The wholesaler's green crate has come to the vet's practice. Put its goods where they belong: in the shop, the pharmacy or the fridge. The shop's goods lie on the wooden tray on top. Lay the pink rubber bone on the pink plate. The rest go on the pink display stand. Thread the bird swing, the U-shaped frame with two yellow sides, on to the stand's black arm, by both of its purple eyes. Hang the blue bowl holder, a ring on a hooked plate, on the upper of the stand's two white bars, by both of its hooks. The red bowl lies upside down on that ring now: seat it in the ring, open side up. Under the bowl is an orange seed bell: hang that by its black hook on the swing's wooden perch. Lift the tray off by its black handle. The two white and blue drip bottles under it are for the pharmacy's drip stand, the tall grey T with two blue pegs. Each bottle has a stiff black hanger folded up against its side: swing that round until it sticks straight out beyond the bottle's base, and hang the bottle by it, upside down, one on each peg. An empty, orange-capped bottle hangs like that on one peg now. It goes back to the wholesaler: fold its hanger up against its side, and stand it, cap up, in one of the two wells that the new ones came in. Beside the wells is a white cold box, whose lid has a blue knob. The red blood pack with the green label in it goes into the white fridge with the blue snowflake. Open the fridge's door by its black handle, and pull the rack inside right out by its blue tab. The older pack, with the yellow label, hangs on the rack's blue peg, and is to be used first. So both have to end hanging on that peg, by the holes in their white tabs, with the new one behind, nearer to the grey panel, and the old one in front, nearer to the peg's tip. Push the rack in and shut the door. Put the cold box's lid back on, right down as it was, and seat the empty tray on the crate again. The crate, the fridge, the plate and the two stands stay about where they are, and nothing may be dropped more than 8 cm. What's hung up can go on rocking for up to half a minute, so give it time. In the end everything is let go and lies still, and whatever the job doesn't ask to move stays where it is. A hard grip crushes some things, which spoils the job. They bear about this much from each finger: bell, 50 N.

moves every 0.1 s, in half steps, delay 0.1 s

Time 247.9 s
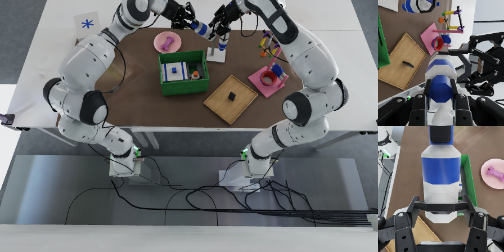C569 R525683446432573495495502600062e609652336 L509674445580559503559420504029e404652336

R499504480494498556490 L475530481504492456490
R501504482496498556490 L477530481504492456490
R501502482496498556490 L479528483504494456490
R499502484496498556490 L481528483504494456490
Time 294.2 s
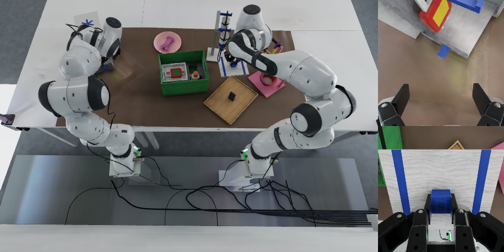C569 R563733437500600502599500511027e613652327 L377756458457590505562525575087e403653343

L531508541511460534500
L534508545513462534500
L532510547513462536500
L532510549515464535500
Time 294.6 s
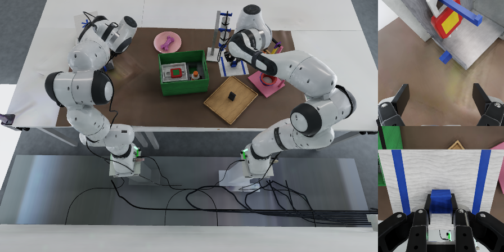C569 R563733437500600502599500511027e613652327 L380755461441581500538528588087e405655352

L528510551517466535500
L524512553519466535500
L518512553519468537500
L514512554521470537500
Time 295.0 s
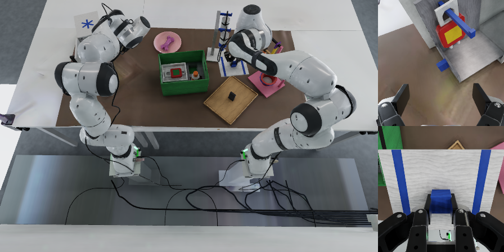C569 R563733437500600502599500511027e613652327 L382754467427568494515524596087e407659364

L512514554521470537500
L512516554521472537500
L502520552521474539500
L492524550519476541500
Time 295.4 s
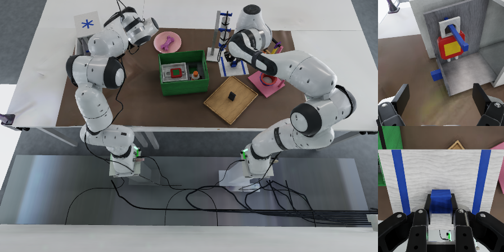C569 R563733437500600502599500511027e613652327 L382753474415552488493511599087e411666378

L471534541513482542500
L461538533507490538500
L459540523501494532500
L475532515499498520500
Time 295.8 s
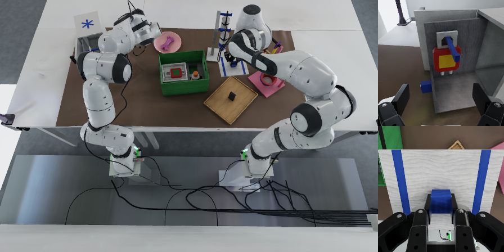C569 R563733437500600502599500511027e613652327 L375756478408534483483502599087e414674387

L482524511499500516500
L486518510498502514500
L488516508498502514500
L490520506496502512500
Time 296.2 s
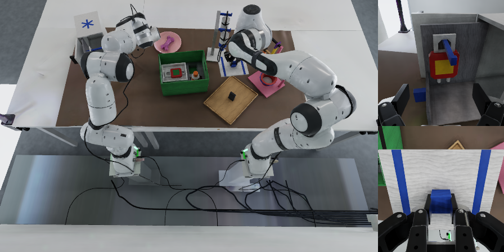C569 R563733437500600502599500511027e613652327 L371758479406528482481500598087e414678391

L490524506496502510500
L492526508496502510500
L492524508496502510500
L492524508496502510500
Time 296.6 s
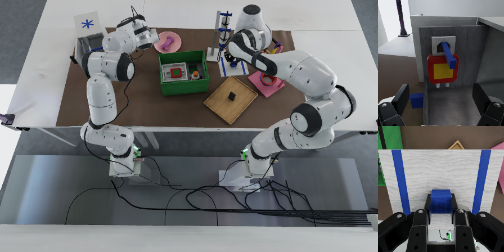C569 R563733437500600502599500511027e613652327 L368759479405524482481499598087e414679392

L498522506496502508500
L502520506496504506500
L508516506496504504500
L510514506
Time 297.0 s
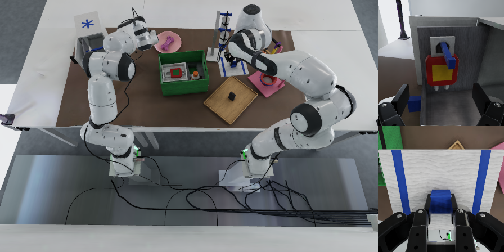C569 R563733437500600502599500511027e613652327 L367760479404521481481499598087e415681394

L510514506
L508514506
L506514506
L504512504
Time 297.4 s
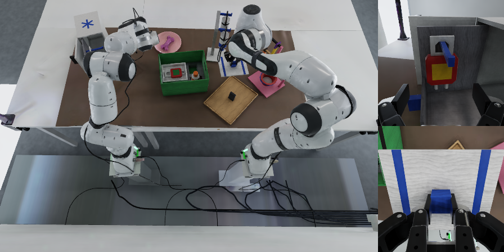C569 R563733437500600502599500511027e613652327 L367760479404520482481499598087e415681394

L500508504
L498504502
hold
hold
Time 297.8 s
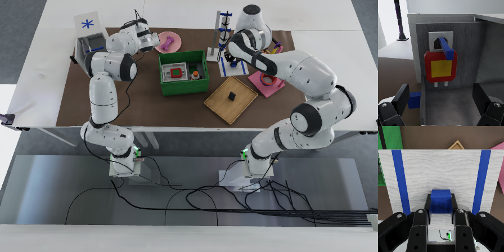C569 R563733437500600502599500511027e613652327 L368762480403519482482500598087e416682395

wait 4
L476506495
L452512490
L429516484
L415522479
L415522475
